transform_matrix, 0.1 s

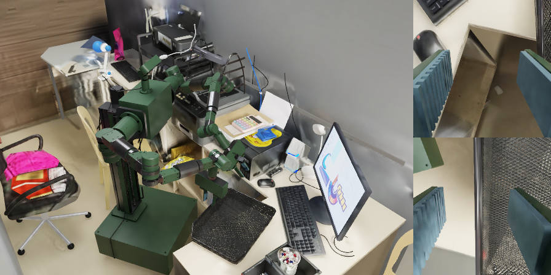R 452 -286 115, -8 2 -100, 96 -27 -8, 43. L 562 -79 163, 55 7 -83, -24 -94 -24, 46. Camera 872 -1473 1341, -28 78 -56, 94 34 0
right matrix: 0.268 0.960 -0.080 0.452 0.964 -0.267 0.018 -0.286 -0.004 -0.082 -0.997 0.115; gripper: 0.043
left matrix: 0.801 -0.239 0.549 0.562 -0.330 -0.941 0.072 -0.079 0.500 -0.239 -0.832 0.163; gripper: 0.046

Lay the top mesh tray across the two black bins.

right matrix: 0.269 0.960 -0.079 0.452 0.963 -0.268 0.019 -0.286 -0.003 -0.081 -0.997 0.115; gripper: 0.044
left matrix: 0.786 -0.262 0.560 0.580 -0.282 -0.958 -0.052 -0.123 0.550 -0.117 -0.827 0.131; gripper: 0.045
